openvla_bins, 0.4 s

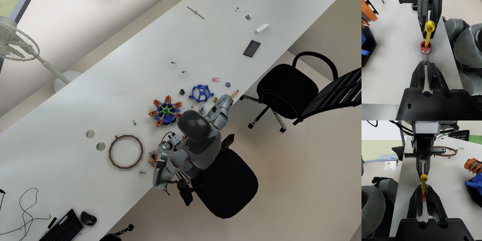R 35 102 1208, -78 61 10, -58 -78 25, 5. L -10 138 1219, 58 -18 80, 59 77 -26, 6. Camera 1235, -1 -30 -95

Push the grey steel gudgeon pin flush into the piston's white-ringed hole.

128 128 128 128 128 128 0 128 127 128 128 128 128 0
